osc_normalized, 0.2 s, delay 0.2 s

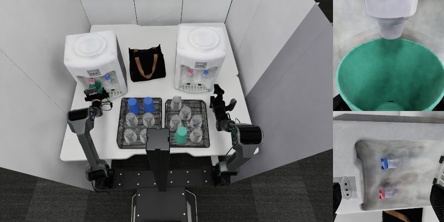R 419 -301 218, 99 3 -12, -12 0 -99, 95. L 528 415 95, 91 21 -35, 23 -97 0, 71. Camera -162 -4 1091, 47 -2 -88, -3 -100 1

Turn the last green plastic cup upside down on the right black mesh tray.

[-0.068, 0.107, 0.010, -0.003, 0.002, 0.081, -0.88, -0.113, -0.026, 0.024, 0.000, 0.000, 0.000, 0.40]
